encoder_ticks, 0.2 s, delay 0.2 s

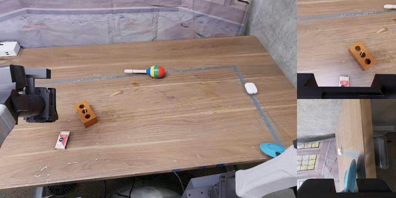R joints -113 105 37 -29 -77 -7, 82 -476 48, 91 -35 -23, -21 9 -97, 5. L joints 3 67 55 -40 9 10, 286 250 141, 61 -12 -78, -17 -98 1, 32. Camera -128 2 699, 62 -11 -78, -16 -99 1
759,3242,2465,1718,1174,1967,5,2087,2814,2675,1593,2149,2167,32

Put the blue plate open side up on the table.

856,3026,2461,1729,1255,2243,0,2087,2814,2675,1593,2149,2167,32
